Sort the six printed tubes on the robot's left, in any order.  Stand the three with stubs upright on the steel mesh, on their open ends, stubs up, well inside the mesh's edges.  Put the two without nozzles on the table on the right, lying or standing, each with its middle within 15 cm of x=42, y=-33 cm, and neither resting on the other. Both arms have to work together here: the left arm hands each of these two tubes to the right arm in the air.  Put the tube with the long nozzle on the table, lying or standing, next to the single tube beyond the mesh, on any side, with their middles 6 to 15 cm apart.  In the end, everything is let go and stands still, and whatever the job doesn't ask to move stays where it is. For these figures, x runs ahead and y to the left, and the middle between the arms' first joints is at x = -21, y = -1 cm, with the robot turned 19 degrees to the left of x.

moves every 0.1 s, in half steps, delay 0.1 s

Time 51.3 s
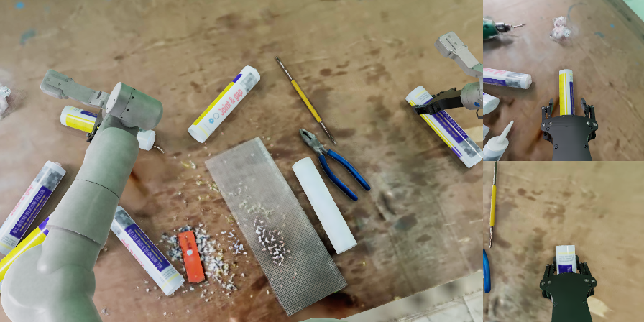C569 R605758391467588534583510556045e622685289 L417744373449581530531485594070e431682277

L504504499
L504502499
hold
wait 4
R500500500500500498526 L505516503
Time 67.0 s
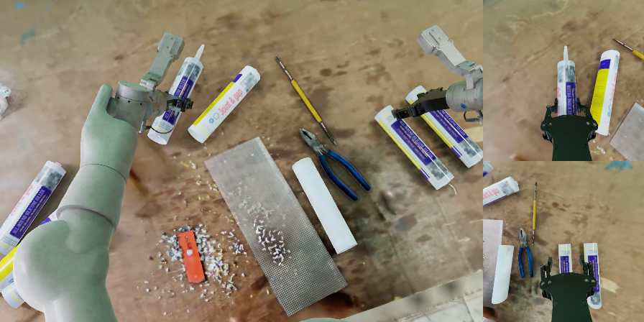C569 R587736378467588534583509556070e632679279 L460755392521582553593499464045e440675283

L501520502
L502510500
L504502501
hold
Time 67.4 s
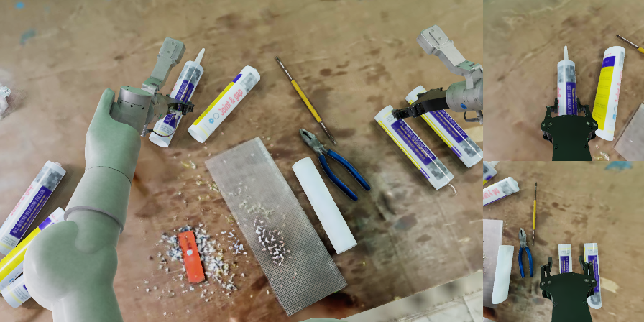C569 R587736378467588534583509556070e632679279 L460758392521582553594499465045e442677283

hold
hold
L501498502502500500527
L501496502502500500527
L500496500500500500520
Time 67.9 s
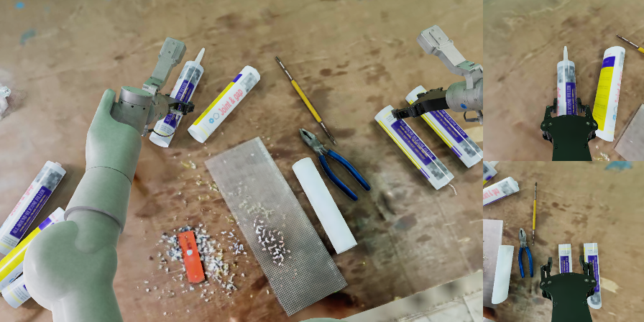C569 R587736378467588534583509556070e632679279 L460758392521582553593499464058e441677283

L498498501500500500505
hold
hold
hold
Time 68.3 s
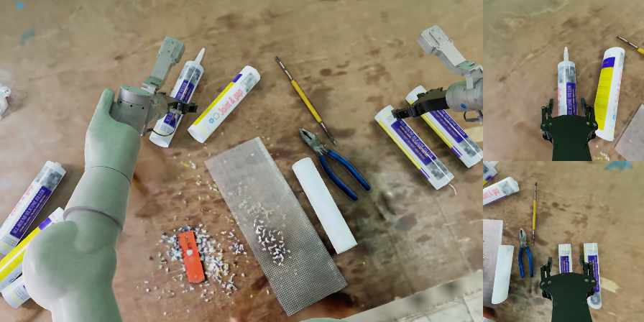C569 R587736378467588534583509556070e632679279 L460758392521582553594499465070e441677283

hold
L502482500
L500464500
L489432495
L481412487
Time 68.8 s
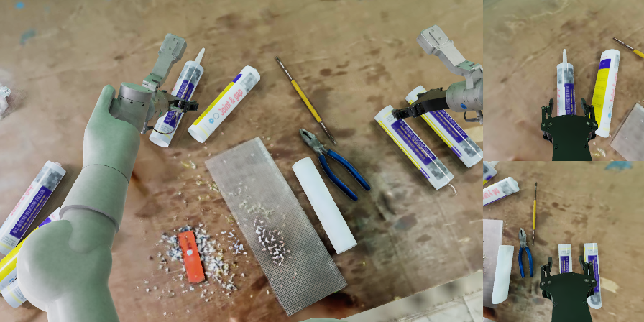C569 R587736378467588534583509556070e632679279 L460755392521582553593500464070e440675283

L447420462495500503496
L420442439488502505500
L397470425484502508500e424466450
L396484421484504508500e434476451
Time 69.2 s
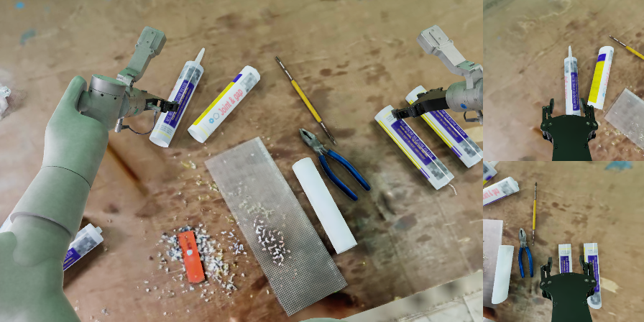C569 R587736378467588534583509556070e632679279 L448741382519586547593500463067e425664276

L399498417482504506500
L393504418482504508500
L393508418481502510500
L393508418481502510500
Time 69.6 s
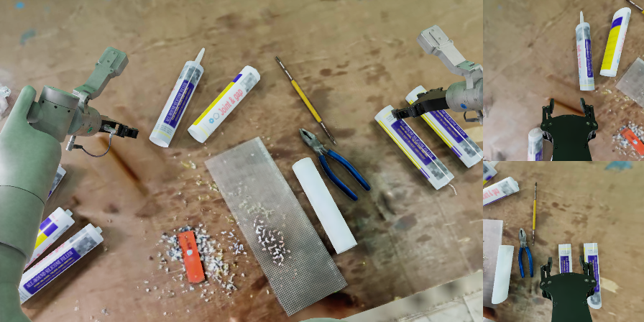C569 R587736378467588534583509556070e632679279 L428741365515593535591500460067e415659267

L395508416481504510500
L393508418481504510500
L393508418481502510500
L390508419481502510500e478502472
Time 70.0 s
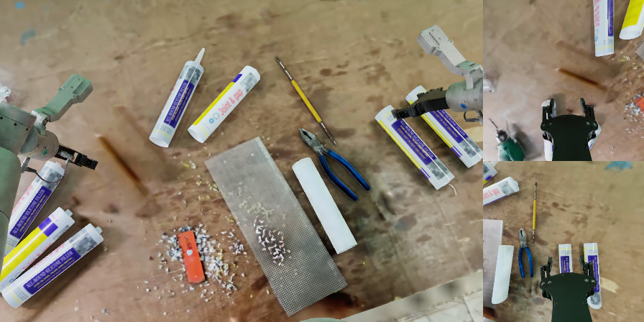C569 R587736378467588534583509556070e632679279 L407744348510597520590500456067e409655261

L396508421482502508500e478508472
L407510426484500504500
L429510443491500504500
L449506463
